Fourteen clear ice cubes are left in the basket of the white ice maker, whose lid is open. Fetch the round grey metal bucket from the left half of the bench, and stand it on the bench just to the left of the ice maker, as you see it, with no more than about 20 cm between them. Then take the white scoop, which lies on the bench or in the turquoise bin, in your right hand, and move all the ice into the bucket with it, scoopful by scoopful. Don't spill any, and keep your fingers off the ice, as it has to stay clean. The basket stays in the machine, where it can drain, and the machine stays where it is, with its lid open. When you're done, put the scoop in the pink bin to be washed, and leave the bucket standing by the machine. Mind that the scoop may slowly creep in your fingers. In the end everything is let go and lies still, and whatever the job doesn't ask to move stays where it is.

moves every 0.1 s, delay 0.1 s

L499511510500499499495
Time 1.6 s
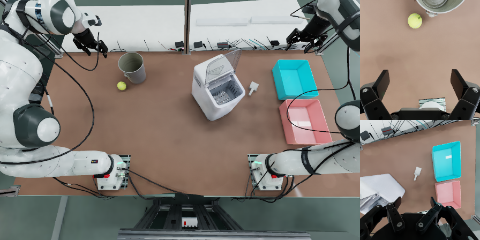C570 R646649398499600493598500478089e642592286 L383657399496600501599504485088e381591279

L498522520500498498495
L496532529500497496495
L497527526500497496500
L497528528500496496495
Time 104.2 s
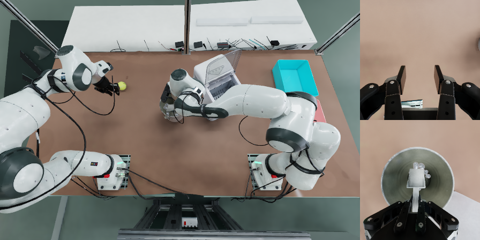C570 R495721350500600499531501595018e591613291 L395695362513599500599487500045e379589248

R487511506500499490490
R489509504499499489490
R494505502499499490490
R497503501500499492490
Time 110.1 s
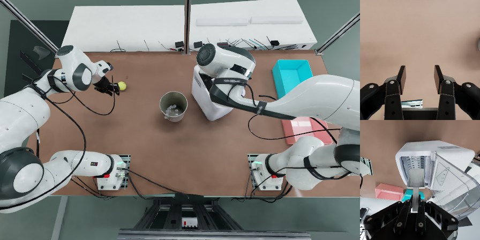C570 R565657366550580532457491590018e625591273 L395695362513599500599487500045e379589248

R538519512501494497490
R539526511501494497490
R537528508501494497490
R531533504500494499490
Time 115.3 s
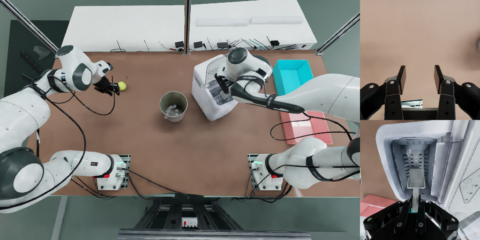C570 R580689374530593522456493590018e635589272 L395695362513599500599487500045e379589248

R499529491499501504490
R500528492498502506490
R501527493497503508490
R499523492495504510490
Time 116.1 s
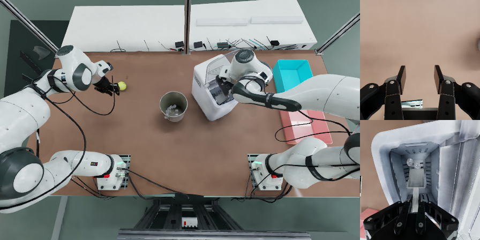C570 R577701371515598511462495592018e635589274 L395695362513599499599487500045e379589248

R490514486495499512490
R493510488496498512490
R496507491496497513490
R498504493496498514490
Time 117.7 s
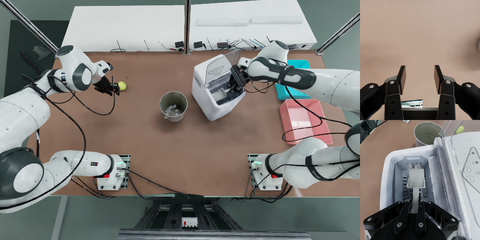C570 R574702372461592491462493592018e639590276 L395695362513599499599487500045e379589248

R497490485494498510490
R496492487496499506490
R496493489497499504490
R498495490498499502490
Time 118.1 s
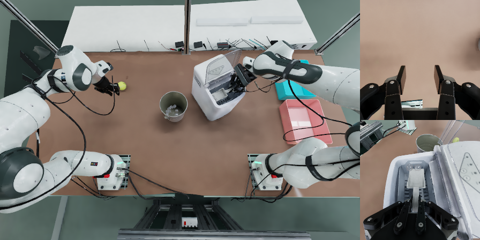C570 R574701371453587487462494592018e640590276 L395695362513599499599487500045e379589248

R499496490
R499497490
R499497490
R499497491
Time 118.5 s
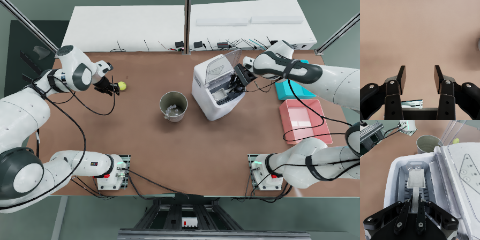C570 R573701371453587486461494592018e640590276 L395695362513599499599487500045e379589248

R500496493
R500496494
R500497495
R500499496
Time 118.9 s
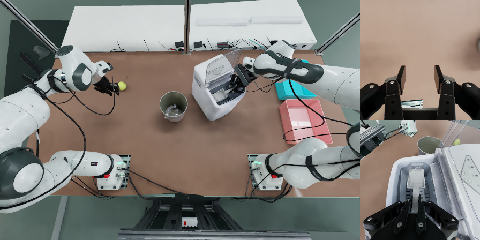C570 R573700370452587485461495592018e641589276 L395695362513599499599487500045e379589248

R500501496
R500502497
R499502498
R499501499
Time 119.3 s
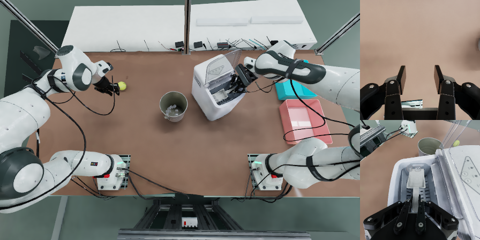C570 R574699369452586484461495592018e642589275 L395695362513599499599487500045e379589248

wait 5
R499501500500501501490
R501500501
R503499503499501503490
R506494505500501503490
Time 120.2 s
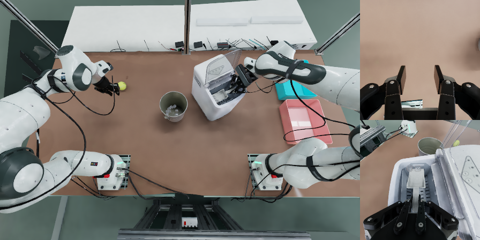C570 R574700369451586485461494592018e642589275 L395695362513599499599487500045e379589248

R509489506500501503490
R513483509
R517478510
R517475511498499501490
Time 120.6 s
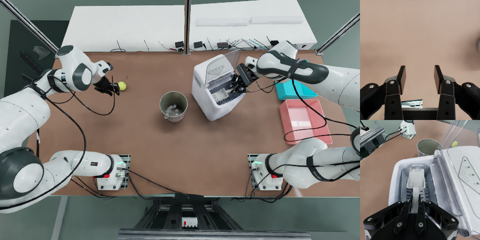C570 R574698369450585486463494593018e643589275 L395695362513599499599487500045e379589248

R517472513497498499490
R516479513497498498490
R515487513498498497490
R515495511499499496490
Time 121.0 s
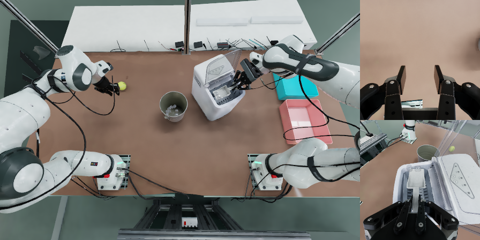C570 R575691370447583484462494592018e645589273 L395695362513599499599487500045e379589248

R515500510499499495490
R515501509499499495490
R515501509499499495490
R513500510499499496490
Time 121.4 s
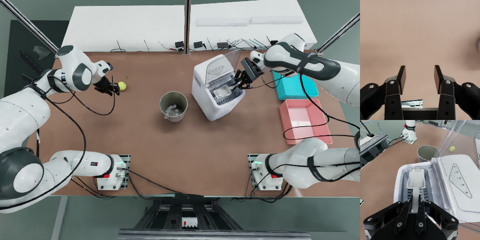C570 R576690370448583483462495592018e645589274 L395695362513599499599487500045e379589248

R508502509499500497490
R504504507
R500505504
R498505502
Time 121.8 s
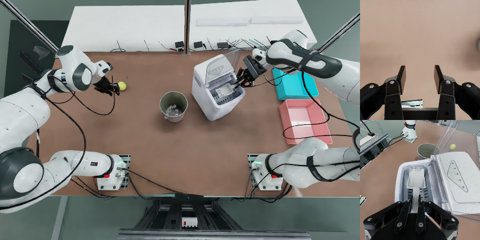C570 R579689372449584482462496592018e644589274 L395695362513599499599487500045e379589248

R498502500
R498499499
R499498499
R500497498
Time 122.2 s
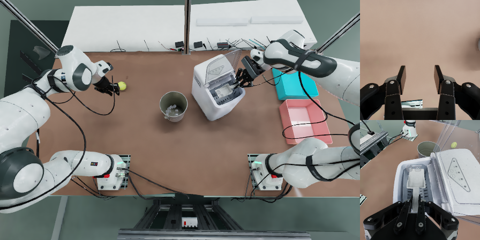C570 R579691373451585482461497592018e642589276 L395695362513599499599487500045e379589248

R500497498
R500498498
R500498498
R500498498
R500498498
R500498498
R500498498
R500498498
R500498498
R500498498
R500499498
R500500498
R500501498
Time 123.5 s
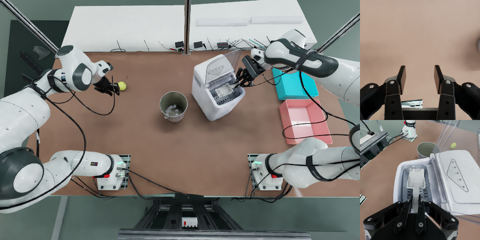C570 R579690373450585482461497592018e643589275 L395695362513599499599487500045e379589248

R500501498
R500501498
hold
hold
hold
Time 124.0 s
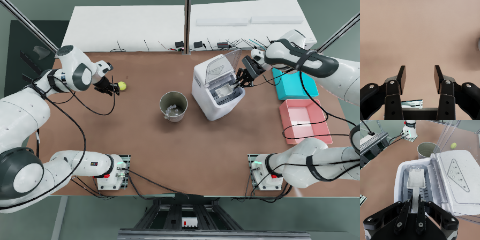C570 R579690372450585482461497592018e643589275 L395695362513599499599487500045e379589248

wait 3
R499498501
R499496500499499500490
R497490497496499500490
R495485495494499500490
R485481489493500500490
R477480485493501500490
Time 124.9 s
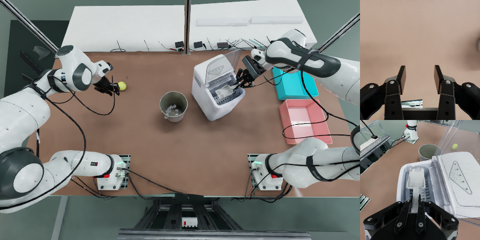C570 R578688370450584478461500592018e644589275 L395695362513599500599487500045e379589248

R467484479495503501490
R461488476497505502490
R467492479498505503490
R464496480500508503490
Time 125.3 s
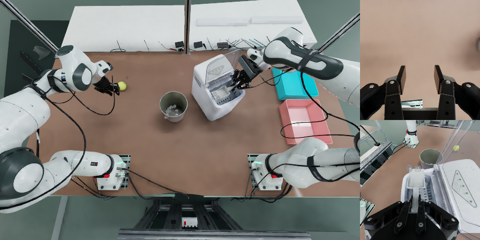C570 R570684364450583475463506593018e644589272 L395695362513599500599487500045e379589248

R461498480500510504490
R464499483500510504490
R460500483500511504490
R457501484500512504490
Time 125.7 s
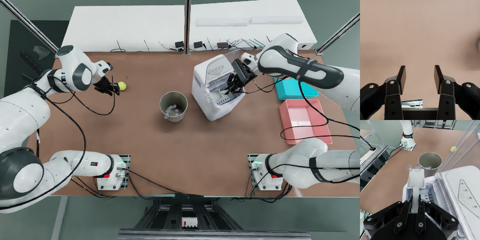C570 R561683357448583479471506595018e647589269 L395695362513599500599487500045e379589248

R464501489500510504490
R461501488500510504490
R459501488500512503490
R463500490500511503490
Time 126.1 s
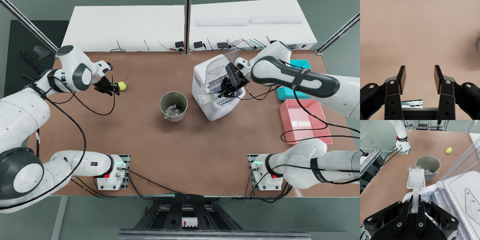C570 R550683353445582485480505598018e647588266 L395695362513599500599487500045e379589248

R460500488500511503490
R457500488500512503490
R463500491500510503490
R460502491500510503490
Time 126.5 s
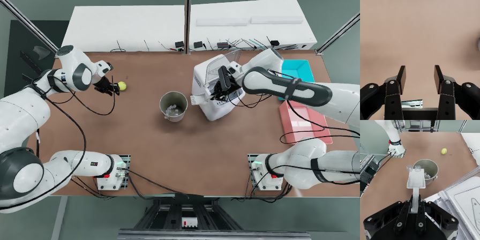C570 R539683349444582491491504599018e646588265 L395695362513599500599487500045e379589248

R456503493499511502490
R461504496499510502490
R456507501499510501490
R452511506499511501490
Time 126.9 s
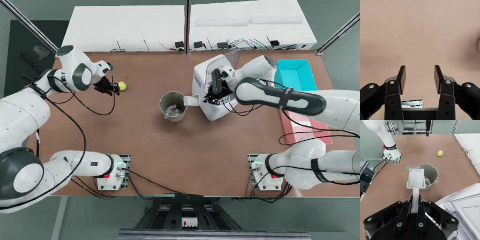C570 R529681345442581497501504600018e644588264 L395695362513599500599487500045e379589248

R452513510499511501490
R446515515499511500490
R442516518499511500490
R446516520499509500490
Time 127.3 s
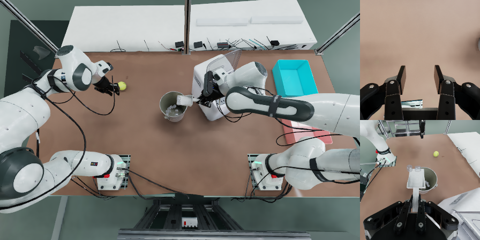C570 R519682344442581504512504599018e639588266 L395695362513599500599487500045e379589248

R447520520499509499490
R449523520500509499490
R454533518501509497490
R459542515501509495490
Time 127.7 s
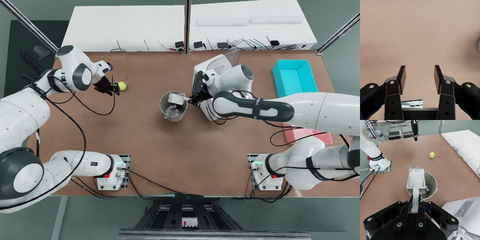C570 R507685346442581508521505598018e629590270 L395695362513599500599487501045e379589248

R466552513501507493490
R471557513501505492490
R476547513501503493490
R479546513502502494490
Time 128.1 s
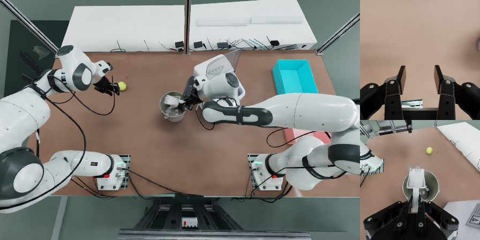C570 R501696347448584512529504596018e620592275 L395695362513599500599487501045e379589248

R480545513503501494490
R482545512502500492490
R483545512501500489490
R483537513499499485490
